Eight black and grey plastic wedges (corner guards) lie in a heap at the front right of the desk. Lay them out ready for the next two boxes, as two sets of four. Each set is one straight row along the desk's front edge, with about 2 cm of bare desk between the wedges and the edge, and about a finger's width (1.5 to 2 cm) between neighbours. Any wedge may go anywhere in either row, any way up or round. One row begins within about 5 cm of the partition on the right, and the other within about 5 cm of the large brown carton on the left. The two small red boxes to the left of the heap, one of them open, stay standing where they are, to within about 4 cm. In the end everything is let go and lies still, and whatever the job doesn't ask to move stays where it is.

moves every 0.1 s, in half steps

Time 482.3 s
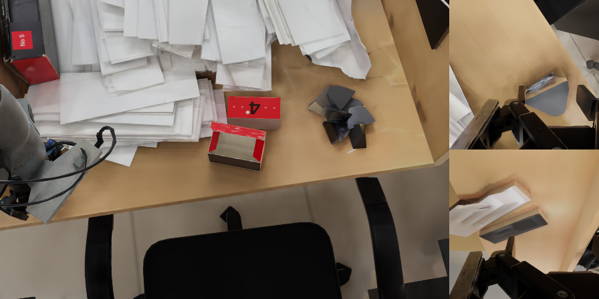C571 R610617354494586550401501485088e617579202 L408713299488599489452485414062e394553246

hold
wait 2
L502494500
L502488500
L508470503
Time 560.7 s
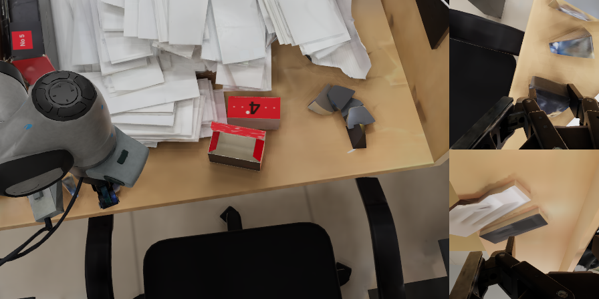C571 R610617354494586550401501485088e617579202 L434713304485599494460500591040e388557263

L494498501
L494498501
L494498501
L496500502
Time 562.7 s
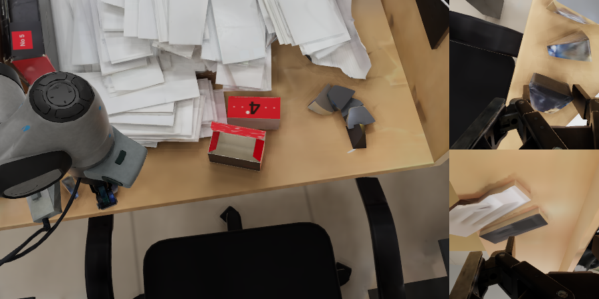C571 R610617354494586550401501485088e617579202 L433713304485599494459499591052e389556261

L502494500
L502488500
L504472502
L502460504
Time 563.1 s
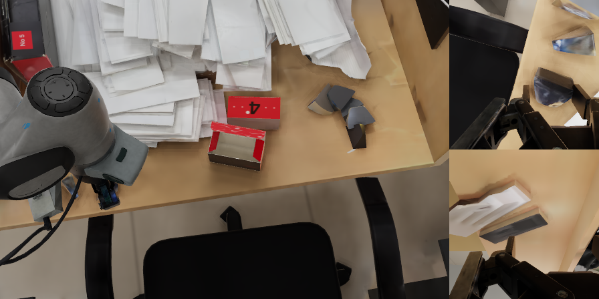C571 R610617354494586550401501485088e617579202 L435711303488599492459503591052e391555257

L483450506507498511500
L465446511514496521500e627496321
L443452511521488536508
L435458506526482543508
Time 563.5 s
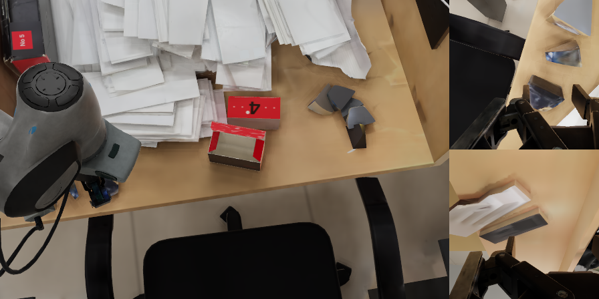C571 R610617354494586550401501485088e617579202 L430706303481598495455496589056e406554239

L440482498521478538510
L447504491513480529500
L465512489506484519500
L476520494501490510500
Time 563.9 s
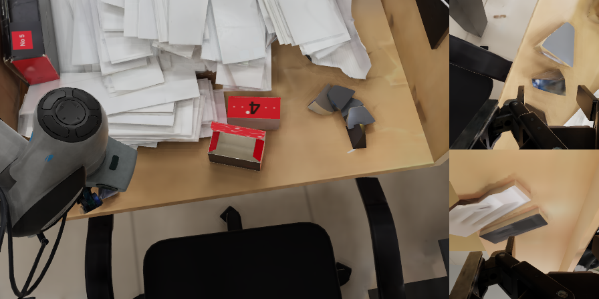C571 R610617354494586550401501485088e617579202 L421706302467594501449481584062e415557229

L490520501500494504500
L498522504
L508516501
L516516500
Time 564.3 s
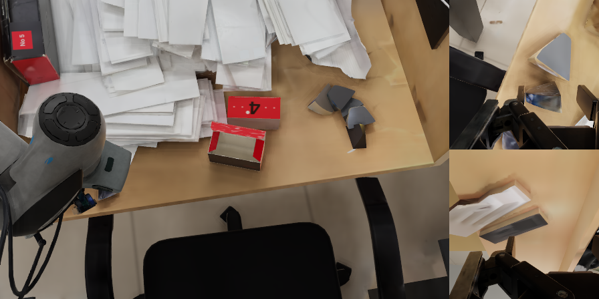C571 R610617354494586550401501485088e617579202 L417709303464593501449479583062e417558232

L520514498
L522514498
L524514498499500494500
L524514498499500494500
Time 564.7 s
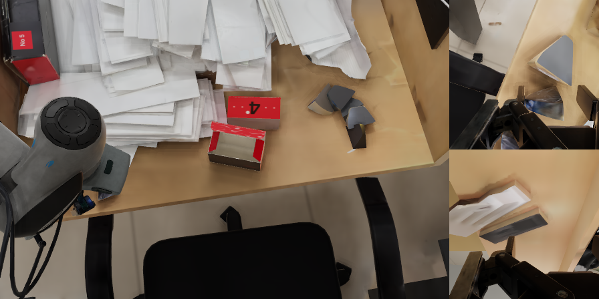C571 R610617354494586550401501485088e617579202 L416712303463593501449479583062e419559234

L526510498499500494500
L528506501499500492500
L530500503499498492500
L532498503499500492500
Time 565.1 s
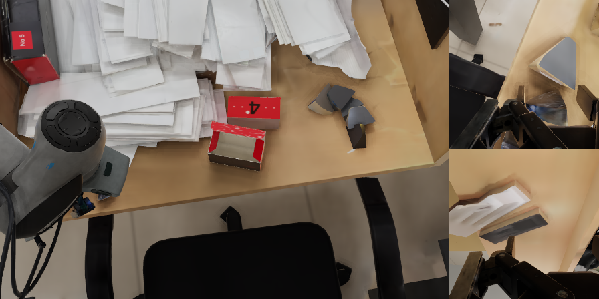C571 R610617354494586550401501485088e617579202 L415714302463593500449479583062e420559236

L532496501499500492500
L534494503499500492500
L534494501499500492500
L528496499499498494500
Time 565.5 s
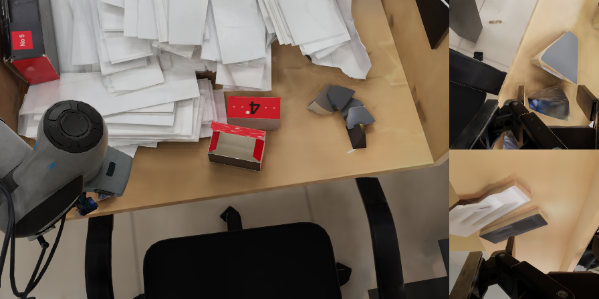C571 R610617354494586550401501485088e617579202 L417713303464593501449480584062e419558237

L520496500
L508496501
hold
L494498501
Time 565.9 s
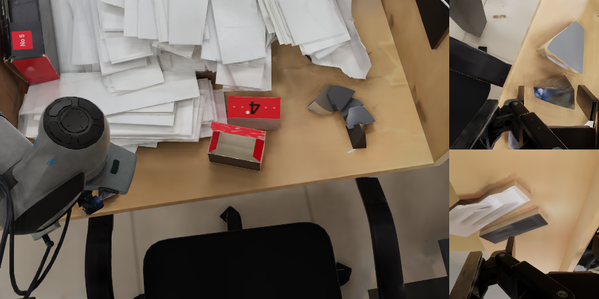C571 R610617354494586550401501485088e617579202 L420713303467594500448481583062e416558238

L492500499
L494500499
L496500500
hold
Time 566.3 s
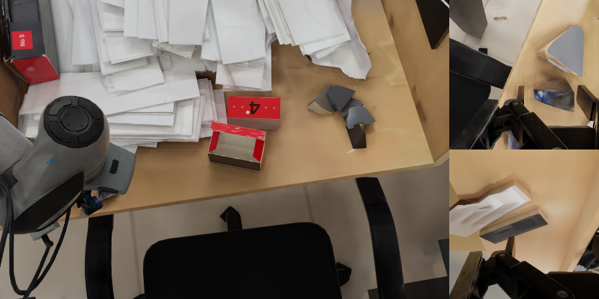C571 R610617354494586550401501485088e617579202 L419713302466594500447482583062e416558238

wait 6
L498500504
L498500504
L496500504
L496500504
L496500504
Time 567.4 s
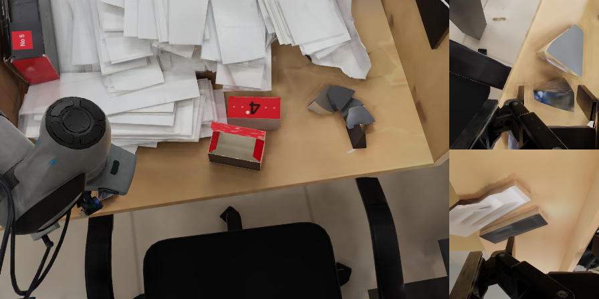C571 R610617354494586550401501485088e617579202 L419713302466594500448481583062e417558238

hold
hold
hold
L502500500500500498460
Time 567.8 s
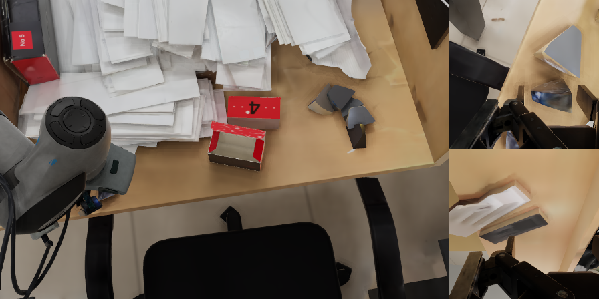C571 R610617354494586550401501485088e617579202 L419713303465594500448480583062e417558238

L502500498500500498460
L502500498500500498460
L502500498500500498460
L502500498500500498469
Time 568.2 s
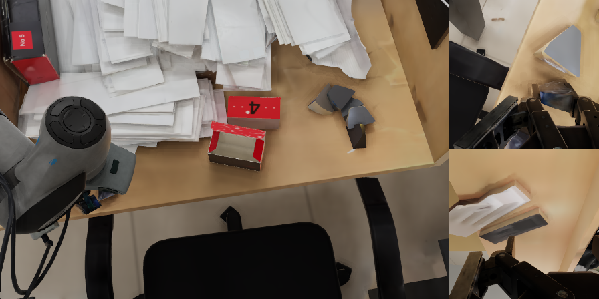C571 R610617354494586550401501485088e617579202 L419713303465594500448480583032e417558238

L502500498500500498469
L502500498500500498469
hold
hold
L504500498
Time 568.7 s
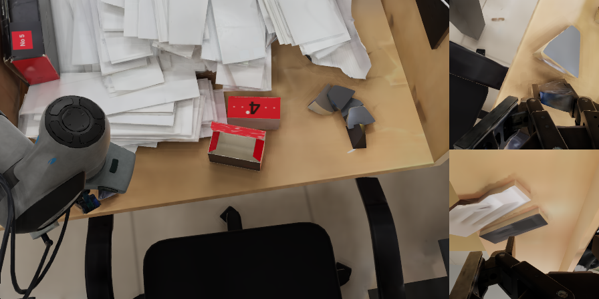C571 R610617354494586550401501485088e617579202 L419713303465594500448480583032e417558238

L504500496
L502502496
L502502496
L500502496
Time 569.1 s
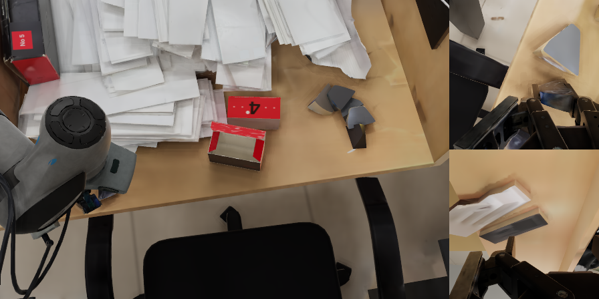C571 R610617354494586550401501485088e617579202 L419713303465594501448480583032e417558237

L500502496
L498502496
L500502496
L500502496
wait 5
L502498498
L504496498
L504492496
L505488494498502500490
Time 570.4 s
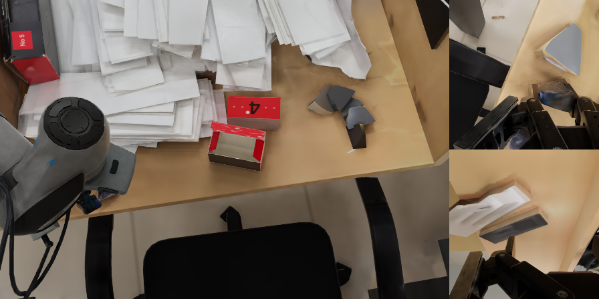C571 R610617354494586550401501485088e617579202 L420712303466594501448480583032e416558237

L505488492498516502490
L505490490498532504490
L503494490497540506490
L500498496499542506490
